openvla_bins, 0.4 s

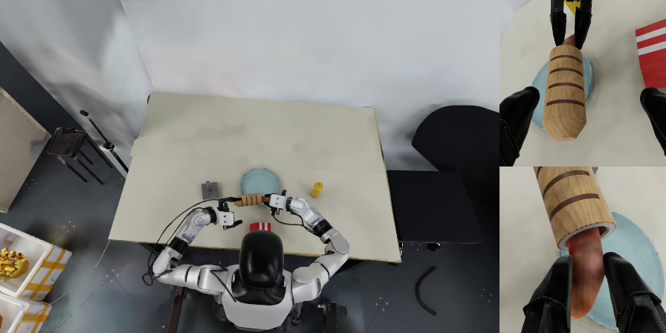R 70 137 1175, -77 -8 63, 18 -98 10, 24. L -42 173 1112, 84 -9 54, 5 99 10, 77. Camera 1193, 2 -47 -88

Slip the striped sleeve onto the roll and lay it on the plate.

128 128 128 128 128 128 0 155 149 130 73 136 132 242
